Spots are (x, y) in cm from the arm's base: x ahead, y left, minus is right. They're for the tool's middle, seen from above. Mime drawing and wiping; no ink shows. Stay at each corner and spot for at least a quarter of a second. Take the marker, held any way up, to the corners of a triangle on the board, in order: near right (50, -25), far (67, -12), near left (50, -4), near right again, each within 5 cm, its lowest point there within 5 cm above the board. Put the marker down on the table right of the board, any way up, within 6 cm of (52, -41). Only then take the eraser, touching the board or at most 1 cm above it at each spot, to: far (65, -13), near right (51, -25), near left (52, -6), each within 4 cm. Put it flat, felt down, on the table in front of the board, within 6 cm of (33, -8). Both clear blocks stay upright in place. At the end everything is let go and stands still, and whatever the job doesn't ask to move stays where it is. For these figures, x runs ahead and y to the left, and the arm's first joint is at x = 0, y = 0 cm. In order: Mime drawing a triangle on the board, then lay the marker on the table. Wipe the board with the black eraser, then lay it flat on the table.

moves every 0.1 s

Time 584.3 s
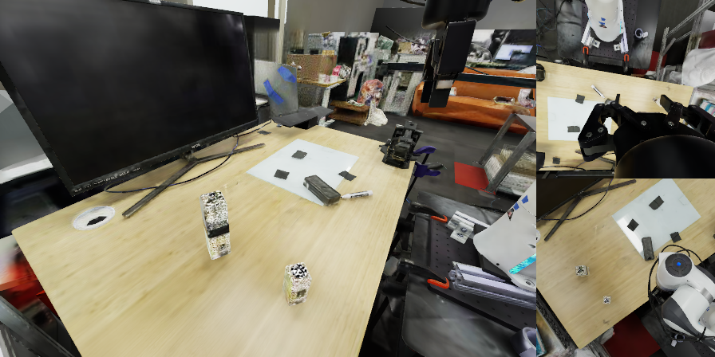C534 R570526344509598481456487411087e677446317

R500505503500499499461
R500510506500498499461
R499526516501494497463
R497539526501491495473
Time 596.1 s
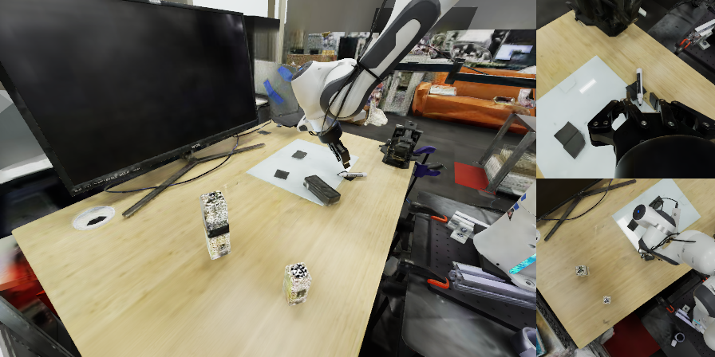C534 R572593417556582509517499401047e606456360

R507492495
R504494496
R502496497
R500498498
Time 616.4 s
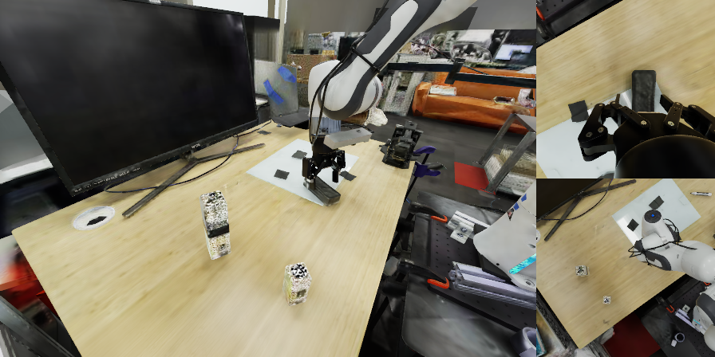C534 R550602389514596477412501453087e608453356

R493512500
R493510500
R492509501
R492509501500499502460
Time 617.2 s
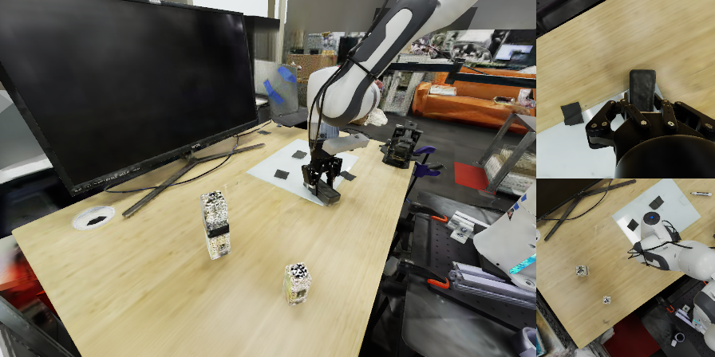C534 R548605388513597478412500452057e606455357

R498499504500500500460
R498492503500500500460
R499487502500500499460
R495477515500496499460
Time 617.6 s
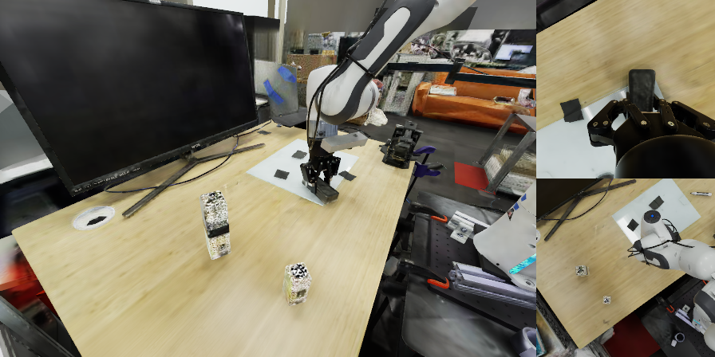C534 R547604390511597478412499453049e606455357

R492468528499492499460
R486471551499482498490
R482477571500473497490
R478490583501467496490
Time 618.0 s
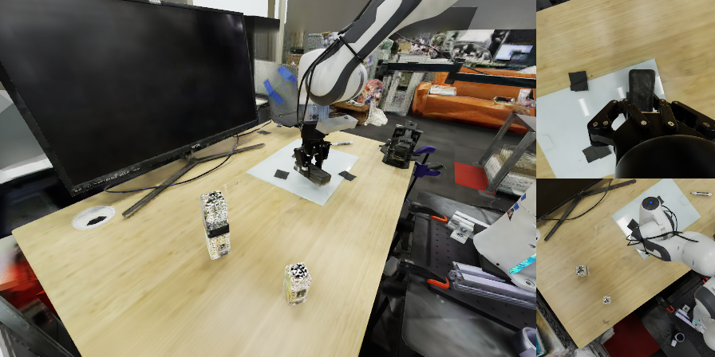C534 R540596404512597480422497438049e606457361

R475502589501463495490
R474512588500464495490
R473517586500467495490
R476520573500476495490
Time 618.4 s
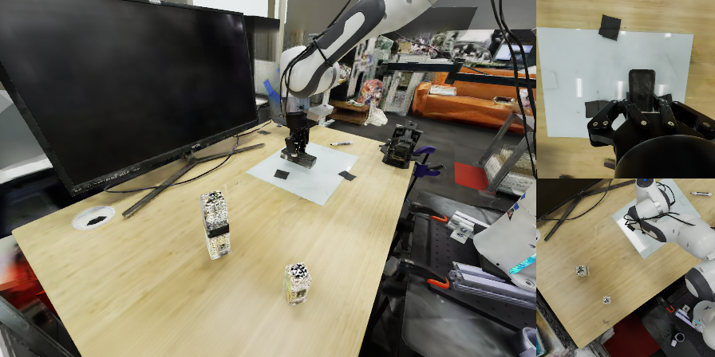C534 R532598429517597486448497415049e599469371

R480521560501483495490
R487519539501490494490
R493515523501494494490
R497507512501497495490
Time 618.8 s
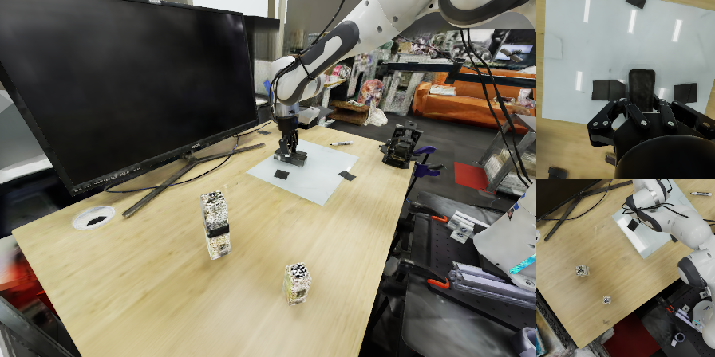C534 R528605440520597487456497410049e593481378

R500499507501498495490
R501495505502498496490
R503496503502498496490
R505496502502498496490
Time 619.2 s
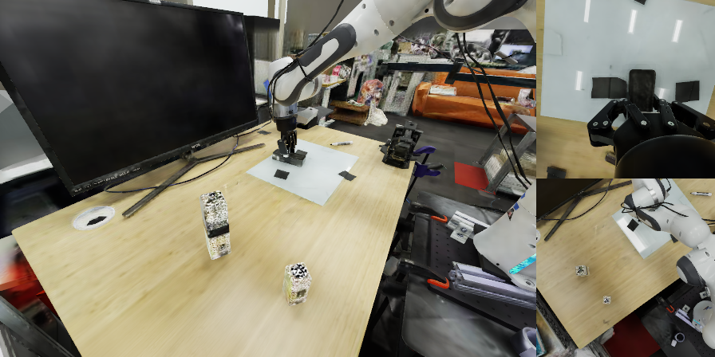C534 R527605441520597487456497410049e593482379

R505496502502498496490
R504496501501499496490
R502497500501499497490
R501498500
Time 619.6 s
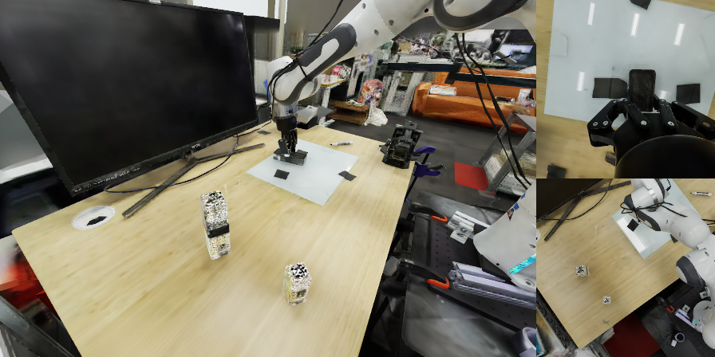C534 R528604441523597488458499409049e592483378

hold
hold
hold
hold
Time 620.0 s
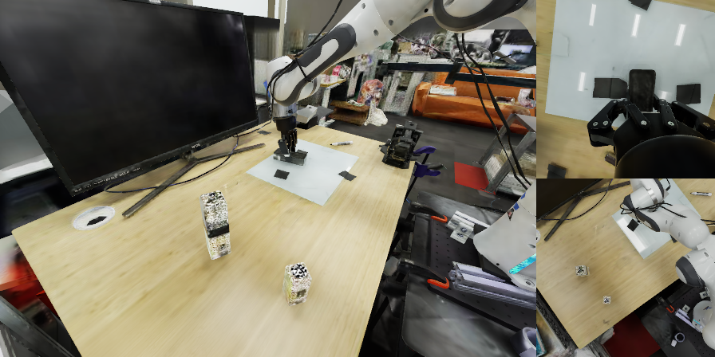C534 R528604441524597489458500409049e592483378

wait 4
R501494499
R502488498
R515482494
R529476488
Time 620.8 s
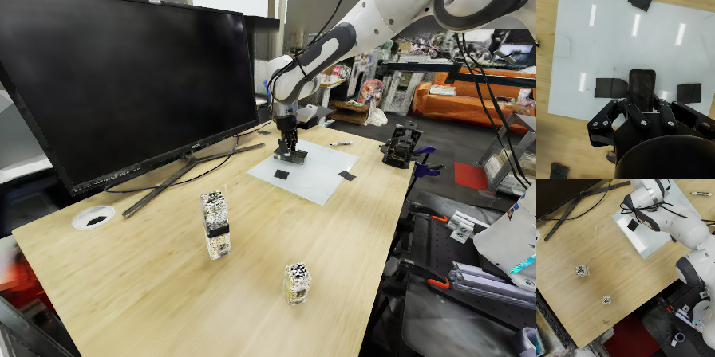C534 R528604441524597489458500409049e592482378

R551478495500493500490
R568482503499485501490
R575488514499472503490
R576493521499463505490
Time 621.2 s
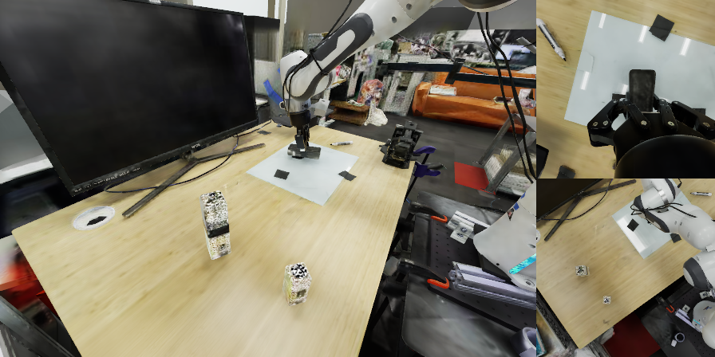C534 R545600447528596493473501404049e599473377

R574499521499458506490
R571502518499455506490
R561507510499461506490
R552511503499467505490
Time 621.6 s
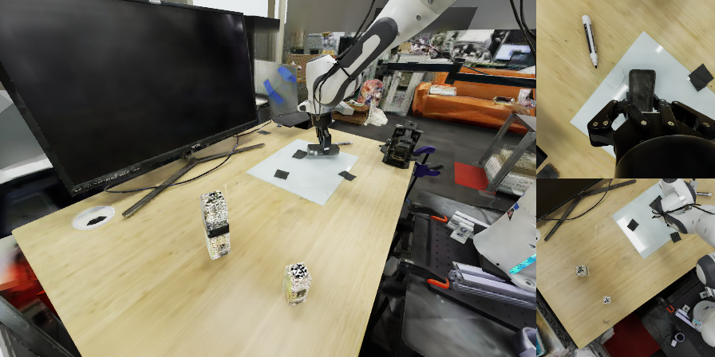C534 R566602457526596503512499401049e607467379

R536509496499477505490
R523506492500484504490
R510500491500489504490
R504496490500493504490
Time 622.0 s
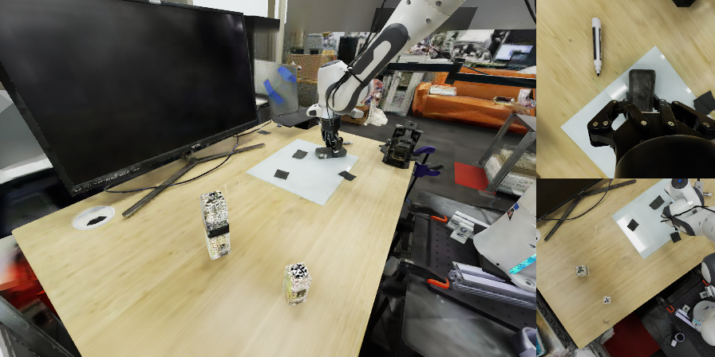C534 R573605458525597505525499403049e610466380

R503496490500495504490
R502496490500496504490
R502496491500496504490
R502496491500497504490
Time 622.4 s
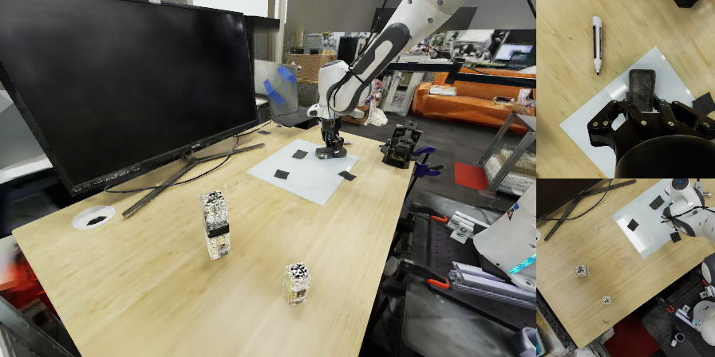C534 R573605457524597506528499404049e611465380

R499497487500498503490
R496498483
R486499472
R477500462
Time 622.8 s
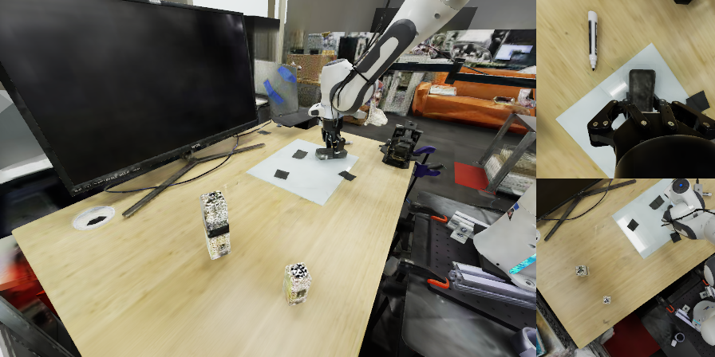C534 R571604453521597506530499405049e612463377

R467501450
R461501441
R458500436
R458500435
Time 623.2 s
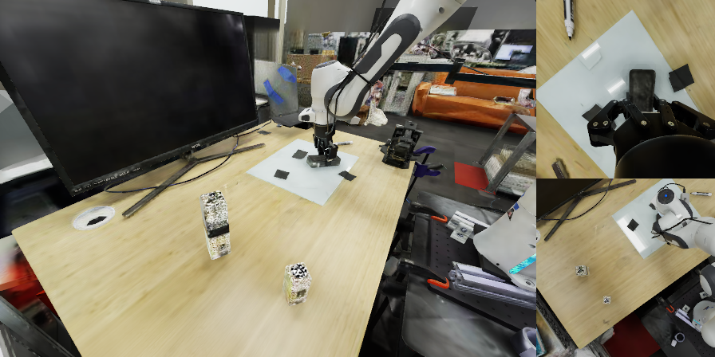C534 R559605436521598506531499405049e609461372

R463499441
R468499448
R479499463
R487499475
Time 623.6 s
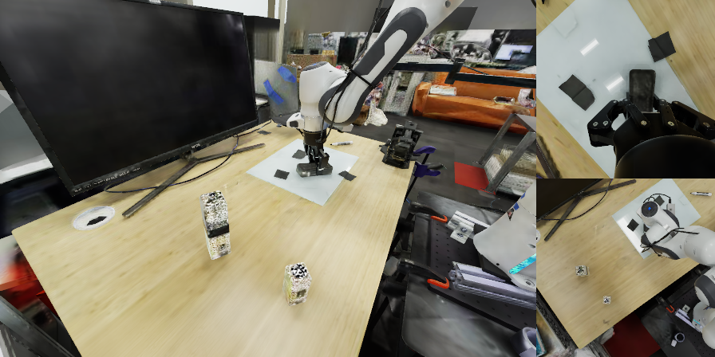C534 R548605420520598506531500405049e606459366

R496500487501502498490
R501500495501502498490
R503500498501503498490
R503500498501503498490
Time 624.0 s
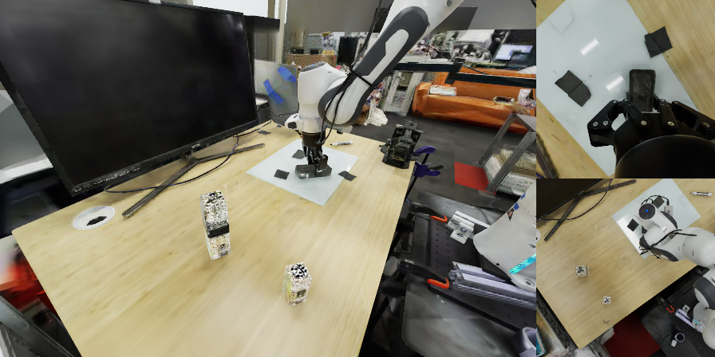C534 R547605418520598506531500405049e605459365

R502500499501503498490
R502500499
R502500498
R502500498
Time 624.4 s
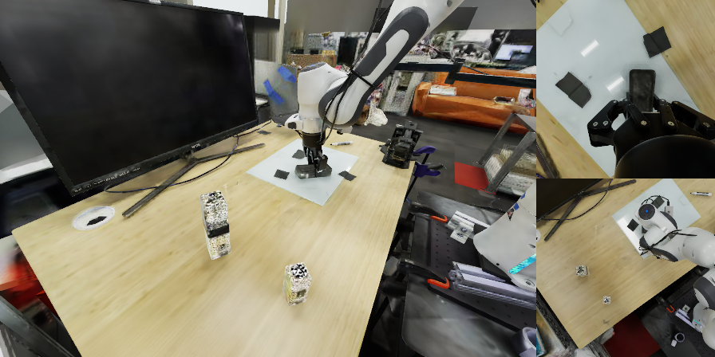C534 R547605418521598507529501404049e605459365

R502500499
hold
R501499501
R500499502
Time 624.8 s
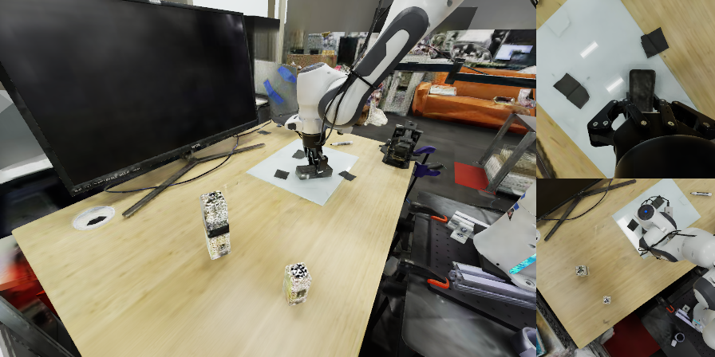C534 R548605417522597507529500404049e605459365

R500499502
R499499502
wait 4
R503497498
R508493496
R523488488
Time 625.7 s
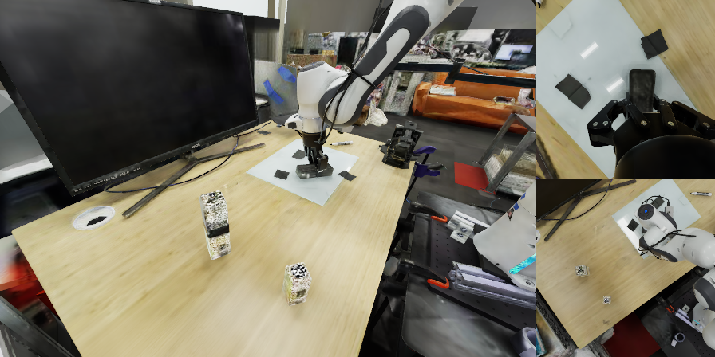C534 R548604418522597507529500404049e605459365

R538483479
R559484467
R573487459
R581491454500499503490
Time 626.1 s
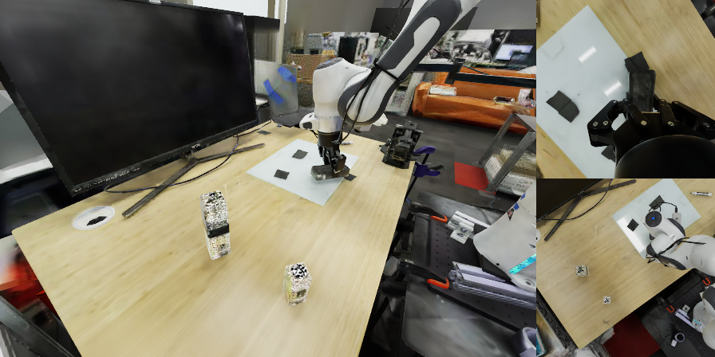C534 R563600410526596506529499404049e613452359

R584495451500499504490
R576501455500500505490
R566506460501500505490
R544510471501500506490
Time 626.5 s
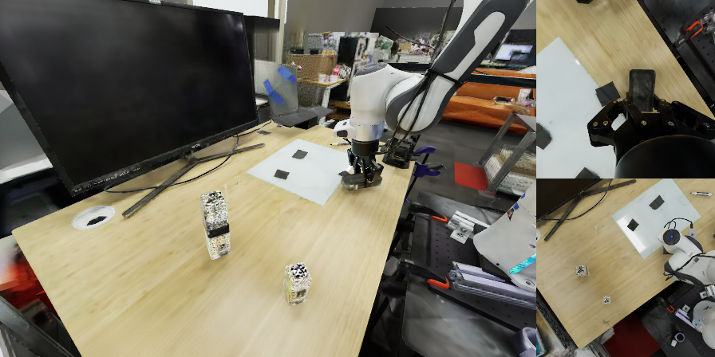C534 R586601399526596506529498404049e624445352

R527513480501500505490
R511513489501501505490
R503512495501501505490
R499510499501501504490
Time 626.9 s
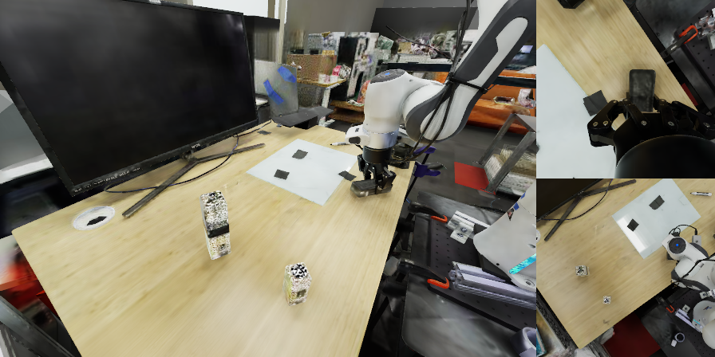C534 R591604395525597507530499404049e626444351

R498508500500501504490
R497508500500501504490
R497507499500500504490
R497507499500500504529
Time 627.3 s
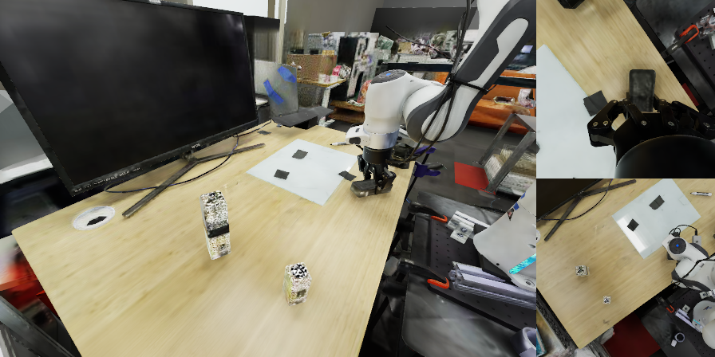C534 R591604395524597507530500405049e626444352

R498507499500501504529
R499506499499501503529
R499504500499500502523
R498497500500500501514
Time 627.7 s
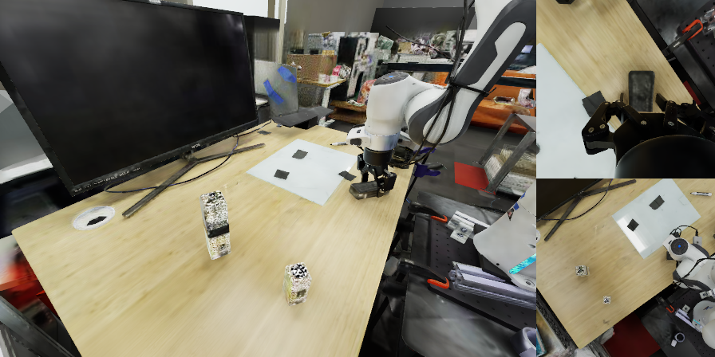C534 R591606395522597507529500404076e626445352

R496491499500499500506
R493476498
R490461497
R488448496
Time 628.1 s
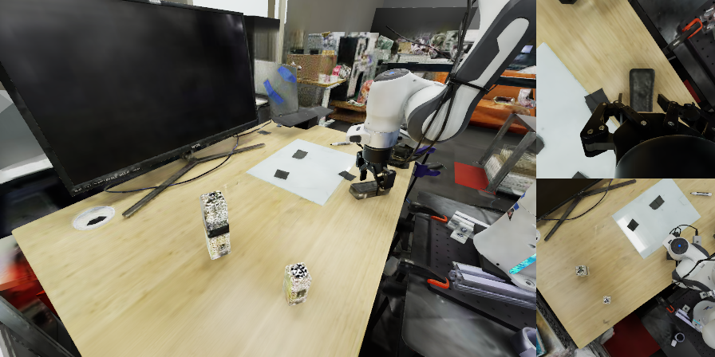C534 R589603396521598507528501404078e628444350

R489440494
R491446493
R493456492
R497471491
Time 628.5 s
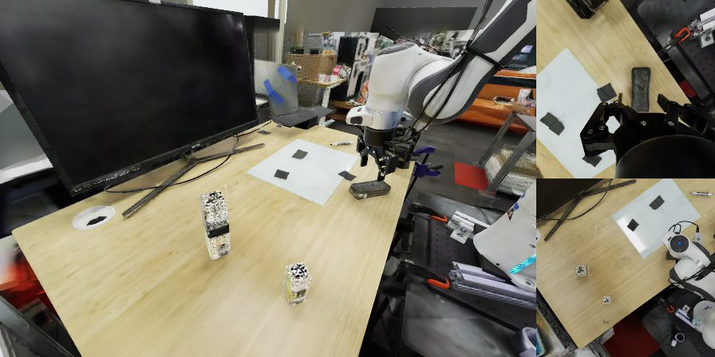C534 R586590396520598509529503404078e636440342

R499482490
R500489490497499498500
R500492490497499498500
R500492490497499498500
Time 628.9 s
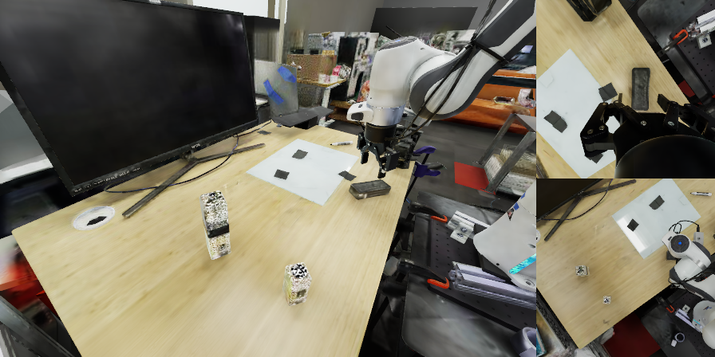C534 R586588396520598509529503404078e638440340

R500492490497499499500
R499492492
R499493495
R500495498
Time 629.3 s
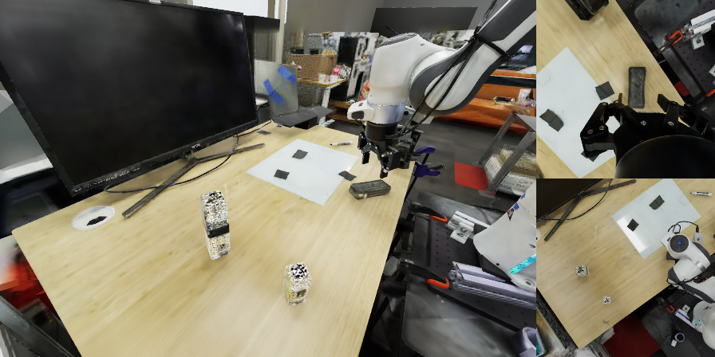C534 R586587394521598507530500404078e639440338

R501498499
hold
R501502500
R501502500
R501502500
R501502500
R501502500
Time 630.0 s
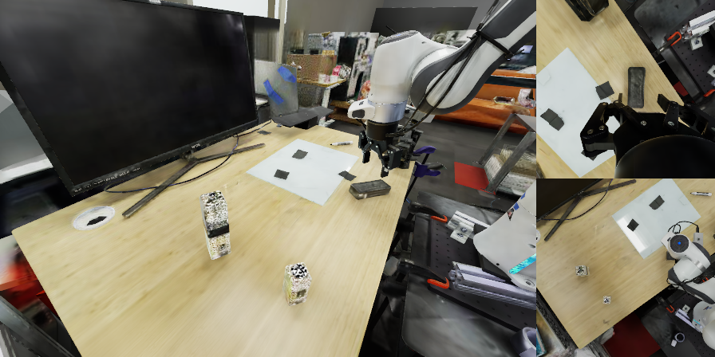C534 R586586394521597507530500405078e640440338

R500502500
hold
hold
hold
